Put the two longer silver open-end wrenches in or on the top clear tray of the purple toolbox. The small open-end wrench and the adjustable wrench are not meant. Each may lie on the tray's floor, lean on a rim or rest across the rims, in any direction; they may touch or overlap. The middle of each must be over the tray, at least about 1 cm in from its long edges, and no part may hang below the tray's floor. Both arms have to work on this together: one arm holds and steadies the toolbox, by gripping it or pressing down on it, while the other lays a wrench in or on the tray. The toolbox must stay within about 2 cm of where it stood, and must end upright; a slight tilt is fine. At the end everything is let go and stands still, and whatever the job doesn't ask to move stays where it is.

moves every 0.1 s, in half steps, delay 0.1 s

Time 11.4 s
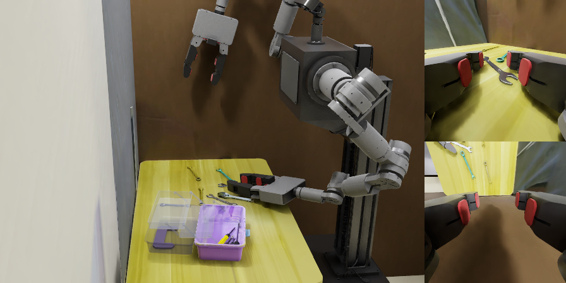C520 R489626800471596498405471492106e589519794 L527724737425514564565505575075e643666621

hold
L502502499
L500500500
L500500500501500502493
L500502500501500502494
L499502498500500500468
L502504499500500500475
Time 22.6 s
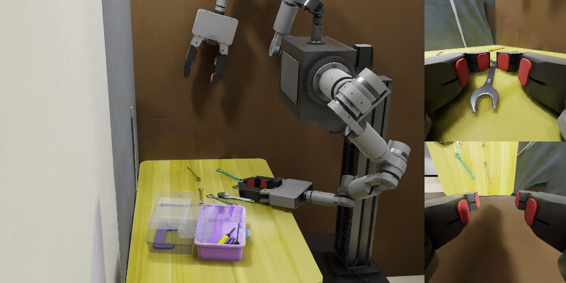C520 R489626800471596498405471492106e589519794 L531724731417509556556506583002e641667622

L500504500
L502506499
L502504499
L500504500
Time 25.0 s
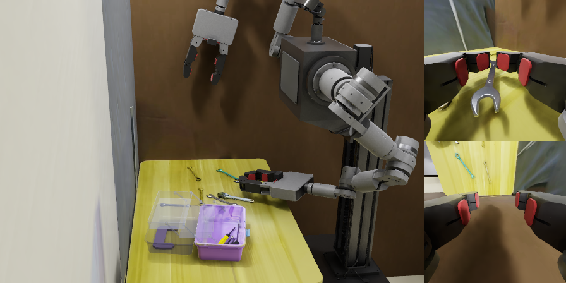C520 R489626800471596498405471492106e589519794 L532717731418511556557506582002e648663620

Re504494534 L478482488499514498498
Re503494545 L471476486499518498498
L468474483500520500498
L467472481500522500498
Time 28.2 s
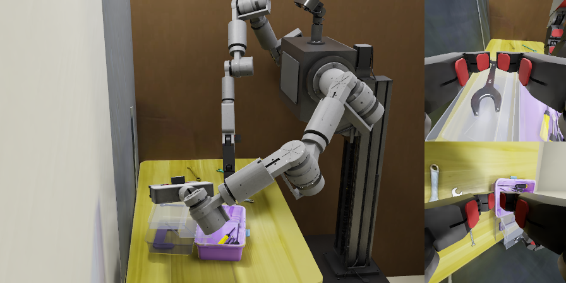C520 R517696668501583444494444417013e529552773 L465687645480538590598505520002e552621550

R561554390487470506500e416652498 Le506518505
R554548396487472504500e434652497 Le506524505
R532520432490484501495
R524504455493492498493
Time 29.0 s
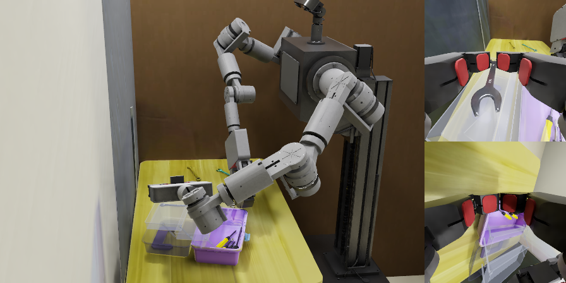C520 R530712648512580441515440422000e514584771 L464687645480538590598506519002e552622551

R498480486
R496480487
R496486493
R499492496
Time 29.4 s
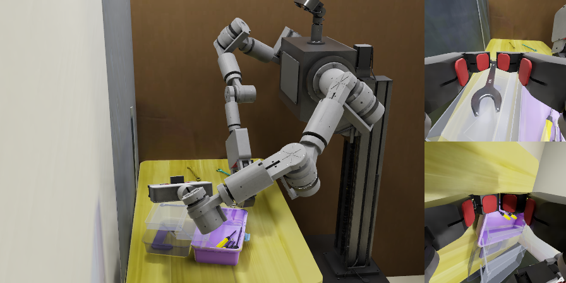C520 R531711648512579440515439422000e514584770 L464687645480538590598506519002e552623551

R499496496
R499496498
R499498498
hold
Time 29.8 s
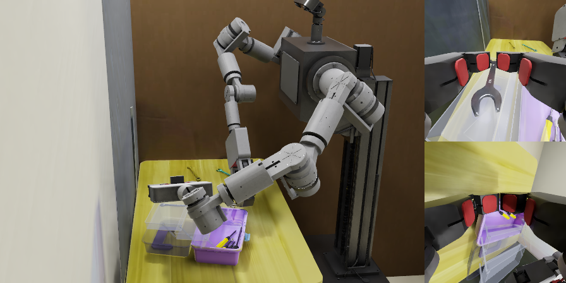C520 R530710647512579440515439422000e514584771 L464687645480538590598506519002e552623551

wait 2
R500486500
R500474500
R490468486498504501500
R483466472494508500500
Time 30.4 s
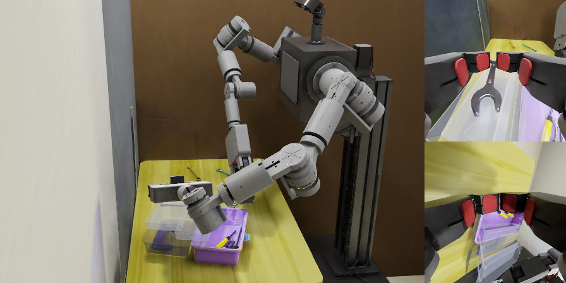C520 R530706646511578439514438423000e514583771 L464687645480538590598506519002e552623551

R475480459489512499500
R469492447485514498500
R472500448487512498500
R473506452487512500500
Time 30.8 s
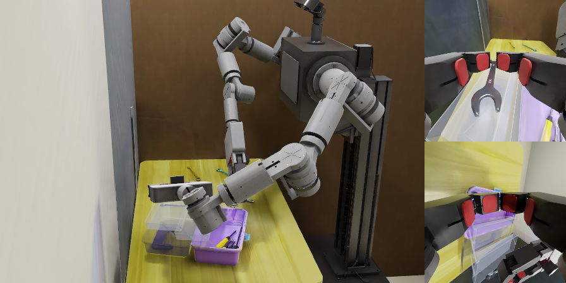C520 R524702637506573432506432427000e514585771 L464687645480538590598506519002e552623551

R482522470492508500500
R495534489
R499532498
R502524499
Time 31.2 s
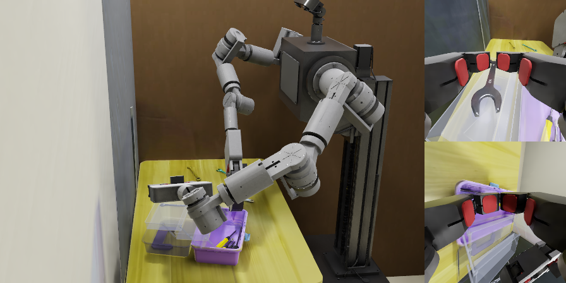C520 R521706631503570428503428430000e512596771 L464687645480538590598506519002e552623551

R501512510
R500504521
R499500523
R499500523e495480512
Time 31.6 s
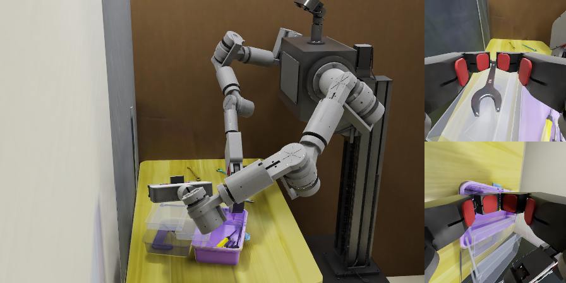C520 R522708634504569428503428431000e511599773 L464687645480538590598506519002e552623551

R501500525e497474509
R497500524
R498500513
hold
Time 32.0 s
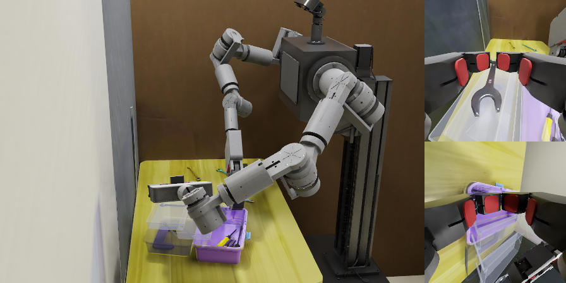C520 R522708638504569428503428431000e510597776 L464687645480538590598506519002e552623551

hold
hold
R500502506
R500502515
R499504517
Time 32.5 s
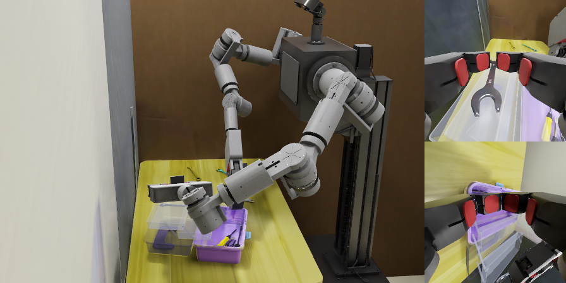C520 R522708639503569428504428431000e510597778 L464687645480538590598506519002e552623551

R499504517
R499502511e500486500
Re502484493
R498484501
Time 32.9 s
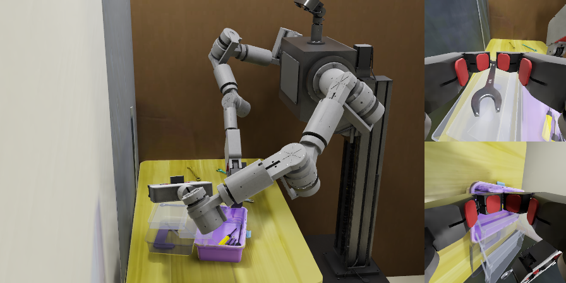C520 R521709642503569428502428431000e509596780 L464687645480538590598506519002e552623551

R501470502
R498470513506500500500
R496472522511500501500
R496488537520500502500
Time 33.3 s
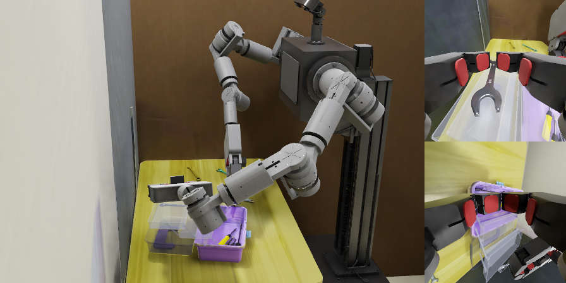C520 R521704644503572430503430428000e511587778 L464687645480538590598506519002e552623551

R494504548527500500500e538420461
R494516542523502501500
R506526540520502498500
R502526520510500499500
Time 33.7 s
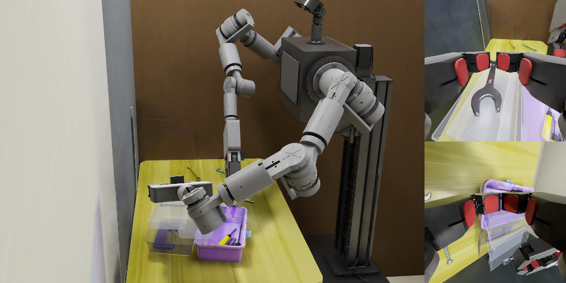C520 R519705653502582443504443418000e516574772 L464687645480538590598506519002e552623551

R501524504
R502514499
hold
hold
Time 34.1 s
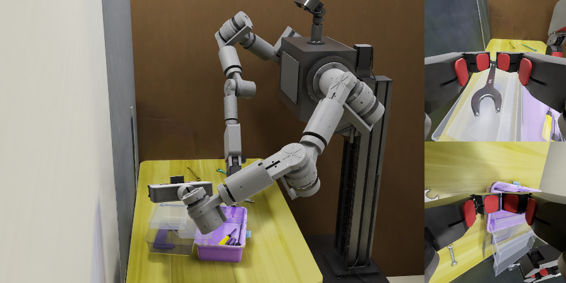C520 R521709655503584445504445416000e515577771 L464687645480538590598506519002e552623551

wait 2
R500504500
R498508499
R499506498
R500506500
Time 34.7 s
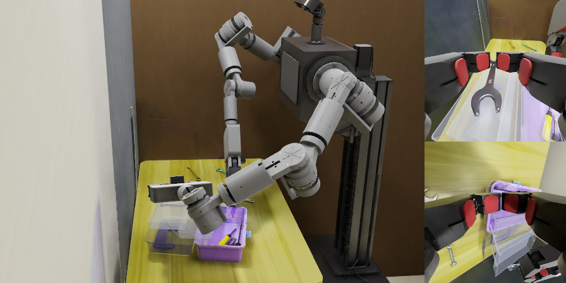C520 R520710654502583445504445417000e515578771 L464687645480538590598506519002e552623551

R500506500
R501506502
R500508500
R500508500
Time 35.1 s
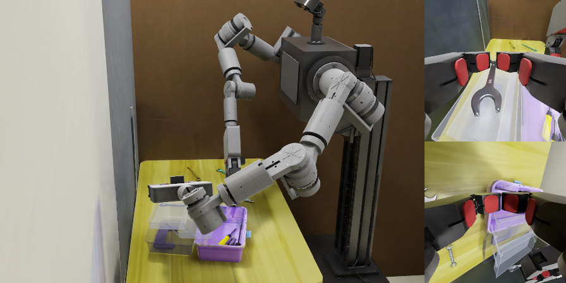C520 R520711654502584445504445417000e515579771 L464687645480538590598506519002e552623551

R502506499
R500504500
hold
R500502500
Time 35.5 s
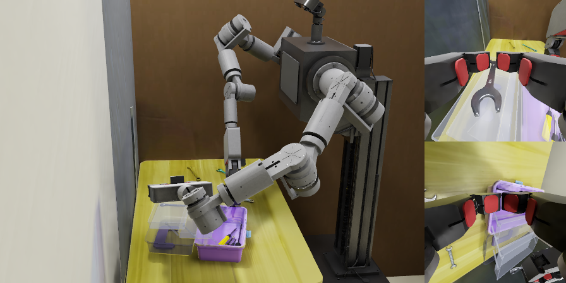C520 R520712654502584445504445417000e514580771 L464687645480538590598506519002e552623551

hold
R500504500
hold
R502504499
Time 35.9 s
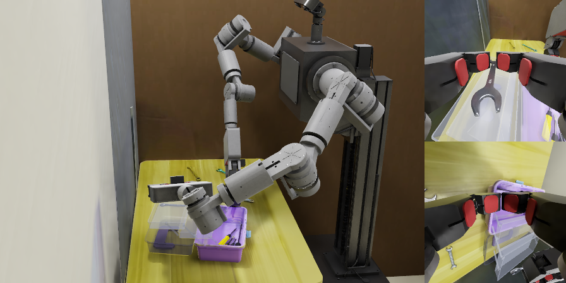C520 R520713655502584445504445416000e514581771 L464687645480538590598506519002e552623551

hold
hold
hold
hold
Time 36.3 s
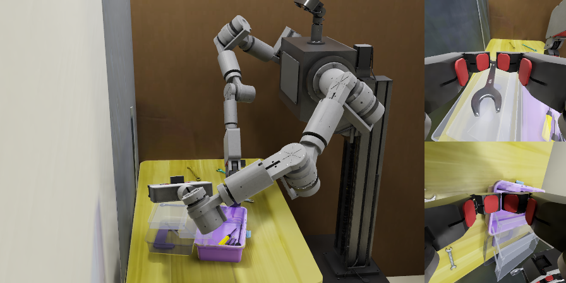C520 R520713654502583445504445417000e514581771 L464687645480538590598506519002e552623551

L500514500
L500528500
L502534501
L502534501e492528523
L501526502e492526523
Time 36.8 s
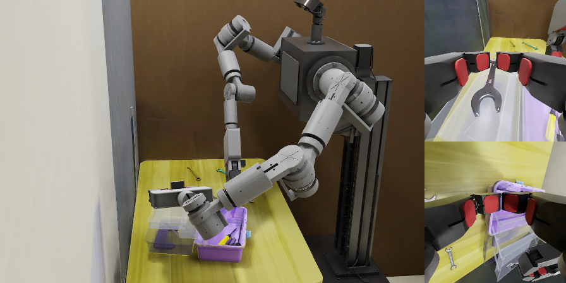C520 R520713654502583445504445417000e514581771 L464692645480538590598506519002e551625553

L502520501
L502510499
R500502500 L500504500
L500502500501500498530
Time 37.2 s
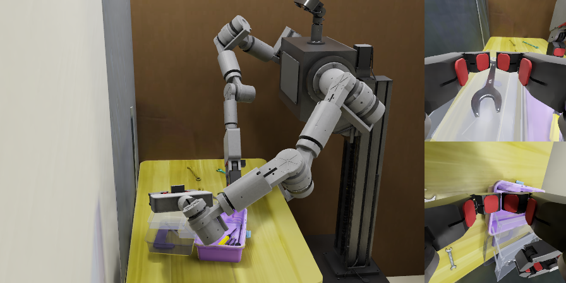C520 R520713654502583445504445417000e514581771 L465694645480537591598506519002e550628556

L500500500501500498530
L501494502500500500539
L500492500500500500510
L502480499500500500511
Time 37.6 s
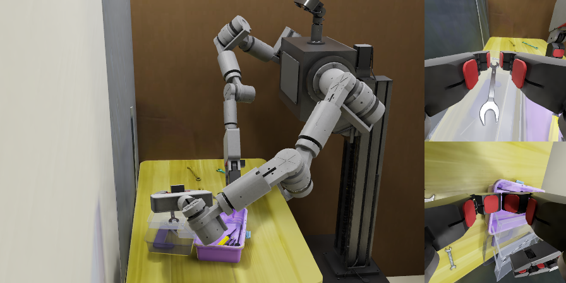C520 R520713654502583445504445417000e514581771 L465694646481537591598505519039e550628556

L504468501500500500520
R500502500 L510458499500500500521
L515450500500500500522
L515454500500500500536
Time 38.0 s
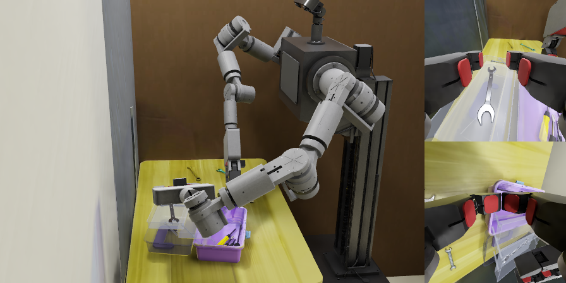C520 R520713654502583445504445417000e514582771 L467687646481537591598505518070e554626551

L515462500500500500539
L508480500499500498507
L501496498
R500502500 Le503510503
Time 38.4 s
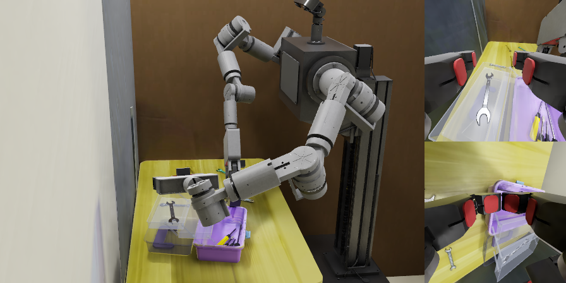C520 R520714654502583445504445417000e514582771 L470680646482537591598505518106e558623547

Le505512503
hold
L500500500502500499505
L500500500502498499505
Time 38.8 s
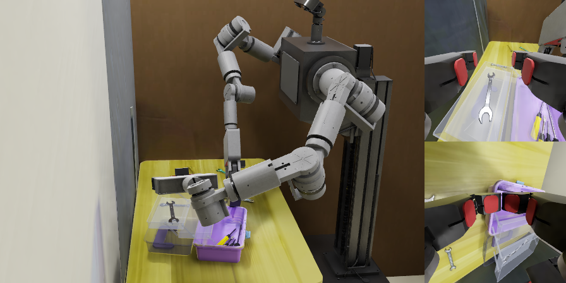C520 R520714654502583445504445417000e514582771 L468680645480538591598505519106e558624547

hold
hold
hold
hold
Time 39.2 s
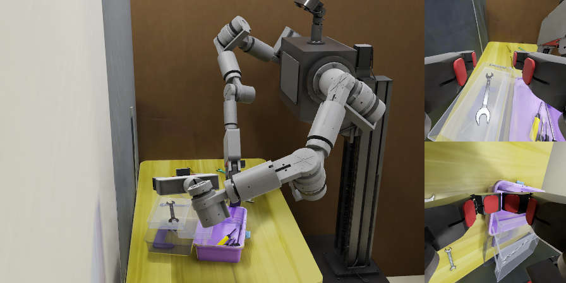C520 R520714654502583445504445417000e514582771 L469680646481537591598505519106e558625547

hold
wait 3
R500476500
R500454500
R503438524506496498500 L509502516502500501500
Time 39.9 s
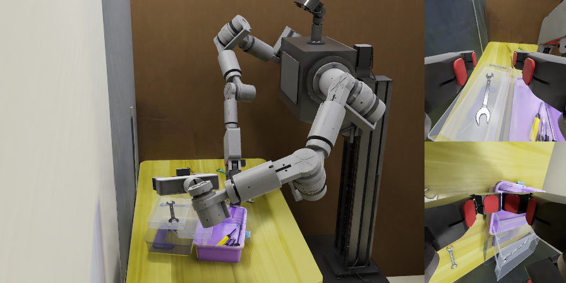C520 R520712655502584446504446416000e514580772 L469680646481537591598504519106e559625547

R508428548510492497500 L519502534505498503500
R519462582515488495500 L533504553507496502500
R522498613522484496500e498466536 L543504564509494502500
R524512622525482494500e502466527 L551504572511492501500
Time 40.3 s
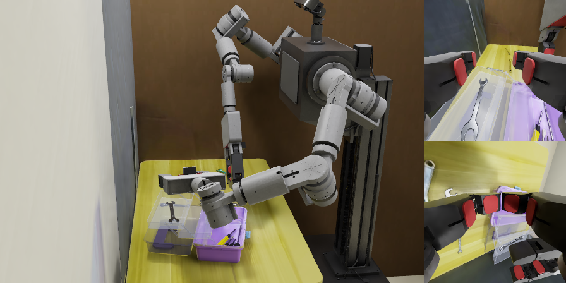C520 R523701667508588453510453412000e513572780 L475681655479533592598506521106e565630544

R525512618524484495500 L555506577511492501500
R525514618524484495500 L555508579511492501500
R523514618524482495500 L553508580511492503500
R526514620524482495500e517462501 L552512580509494503500e543540510
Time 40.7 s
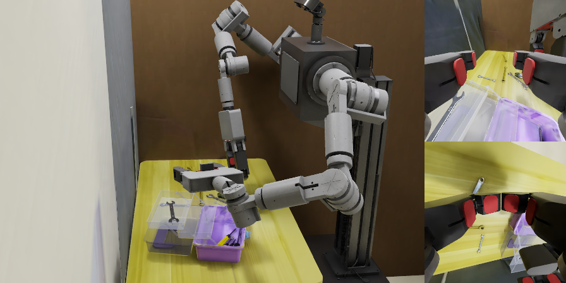C520 R528705694516595472521469407000e513568785 L486681672473525593596505527106e578638543

R525512618524484497500e524450491 L549516579509494502500e538540516
R525512618525486499500 L548518575509492502500
R521514619525484499500 L545522574509492502500
R526514620525484499500 L540526569509490502500
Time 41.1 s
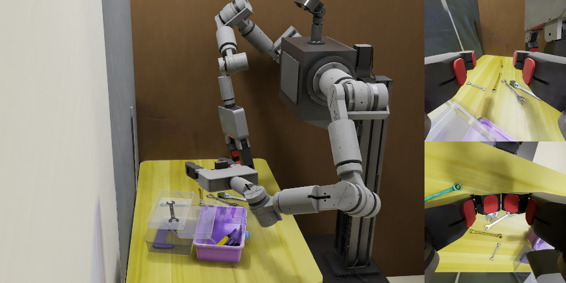C520 R533707719520598491531485406000e516561785 L495684688467517593594506533106e588648548

R526514620523484501500e521472485 L537526566507488502500
R524514612523486501500e523472480 L535530560507488502500
R522516608523488501500 L529532554507486502500
R516536581517490501500 L527532546504484501500
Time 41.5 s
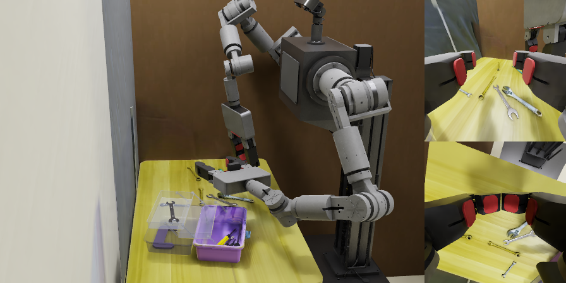C520 R539710744520597512542502409000e518558783 L504689702459511591591505540106e602661560

R511552555511492501500 L522534539502482501500
R507548529504496501500 L519536530502478501500
R502540508 L518534524502476499500
R501522502 L518538511497474497500e609498599
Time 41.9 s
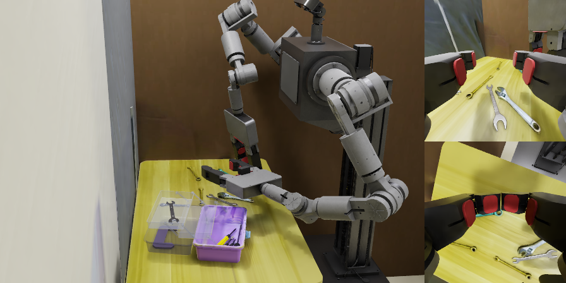C520 R541719755519596519546509412000e518561779 L508696710446509584584506554106e623669579

R500506500e485520511 L516538504494472495500
Re484520515 L517540493494470494500
L518540484493470490500
L521544473489470485500
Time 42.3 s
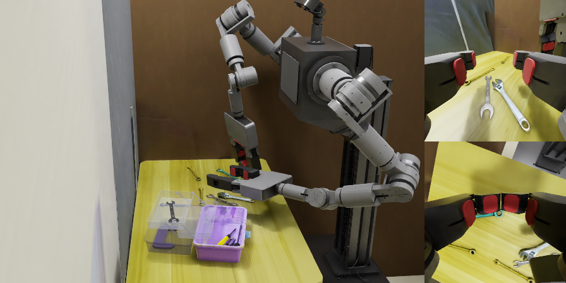C520 R541722755519596519546509412000e516564780 L511705710430514570571505570106e646664602

L522544464485470484500
L524544461483474480500
Re488516510 L523540460485480477500
Re488516510 L521530466488486483500
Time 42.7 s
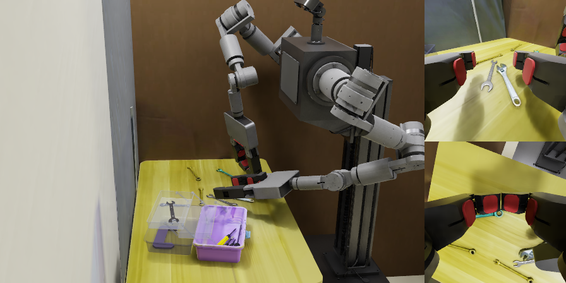C520 R541722755519596519546509412000e516565780 L515714702420531552556505583106e662650623

L516522476492490486500
L507512489496496493500
L503504497
hold
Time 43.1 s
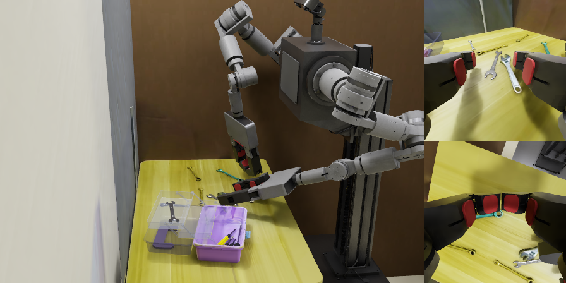C520 R542722755519596519546509412000e515566781 L518718698420540545551505586106e666644628

hold
hold
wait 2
R500502500 L498500501500500500468
R499502498 L498500501500500500468
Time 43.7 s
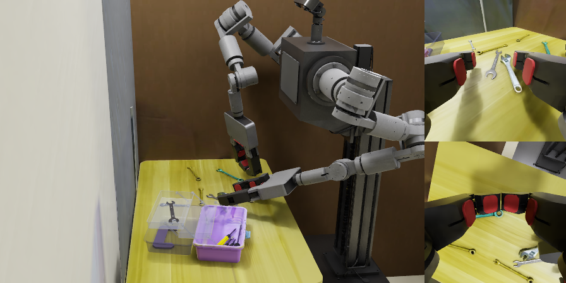C520 R541722755519596519546509412000e515566781 L518718697420540545551505586086e666644628

R499504498 L498500501500500500507
R500506500 L498500501499500498518
R499506498 L496500499
R499504498e493516504
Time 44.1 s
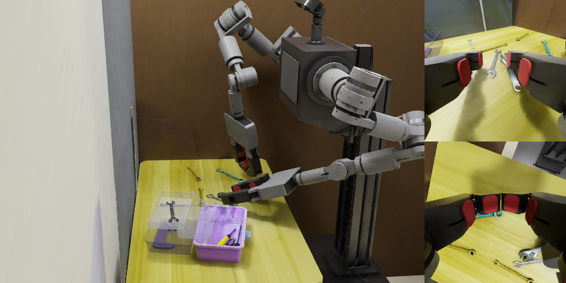C520 R542722755519596519546509412000e515567781 L518719697421541545552505585067e666644627

R500504500e491516505 L498500499500500500512
R500506500 L498502501500500500474
R498506499 L496502501500500500466
R499506498 L496500499500500500515
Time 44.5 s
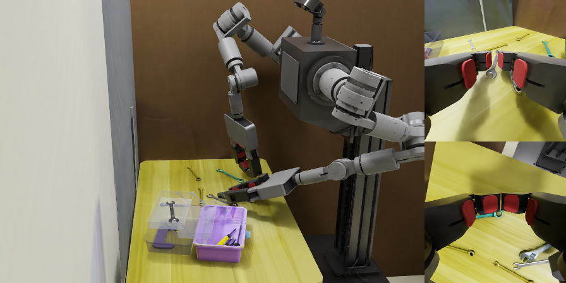C520 R542723755519596519546509412000e514569782 L518719697421541545552506585033e665645627

R499504498 L498500499500500500513
R499504498 L498500499
R500506500 L496500501500500500506
R500506500e494514502 L496500501500500500512
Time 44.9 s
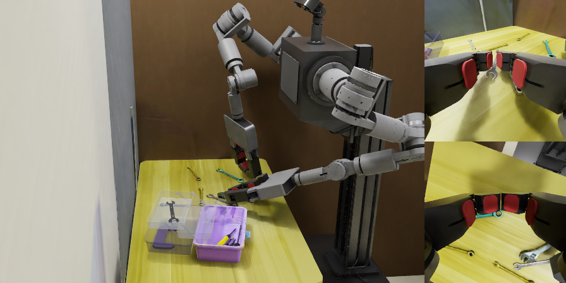C520 R541724755519596519546509412000e513570782 L517719697421541545552506585035e665645626

R499506498e492516502 L498500501500500500477
R499506498 L498502499499500498475
R499504498 L498500499499500498507
R500504500 L498500501500500500510
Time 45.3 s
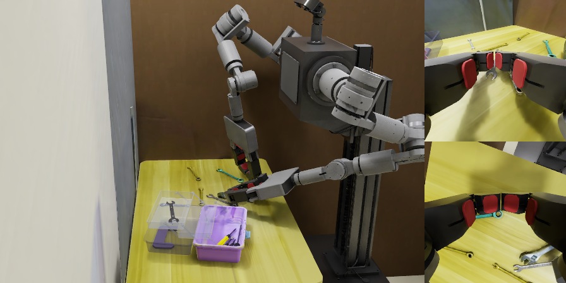C520 R541725755519596520546509412000e513571782 L517719697421542545552506585007e664646626

R500506500 L496500501500500500513
R499506498 L498502501500500500512
R499506498 L498502499500500500512
R499506498 L498500499499500498512
